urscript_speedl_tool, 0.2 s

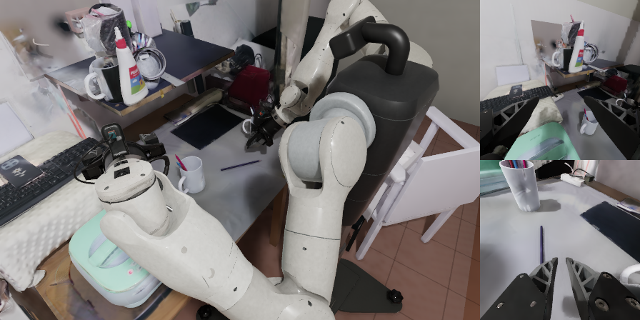R 29 692 822, -67 74 -7, -20 -9 98, 17. L -259 374 450, -42 28 86, 89 -2 45, 82. Camera 752, -1 68 73, 100 2 0

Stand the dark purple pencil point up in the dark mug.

speedl(in_tool([-0.062, -0.111, -0.032, 0.48, -0.64, -0.11]), a=5) # right
rq_move(202) # right
speedl(in_tool([0.000, 0.000, 0.000, 0.00, 0.00, 0.00]), a=5) # left
rq_move(0) # left
